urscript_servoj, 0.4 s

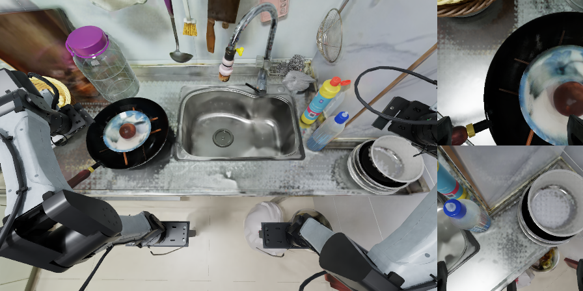R joints -37 73 100 -83 0 0, 216 -394 334, 45 -33 -83, -60 -80 0, 98. L joints 37 86 85 -60 -3 -4, 284 458 226, 36 34 -87, 67 -74 -1, 86. Camera 4 8 709, 42 2 -91, 1 -100 -2
servoj([-0.6533, 1.2790, 1.7502, -1.4460, -0.0039, -0.0012]) # right
rq_move(1) # right
servoj([0.6509, 1.4929, 1.4839, -1.0483, -0.0488, -0.0664]) # left
rq_move(31) # left

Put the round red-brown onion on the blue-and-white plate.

rq_move(0) # right
servoj([0.7301, 1.5076, 1.5313, -1.0888, -0.0134, -0.0221]) # left
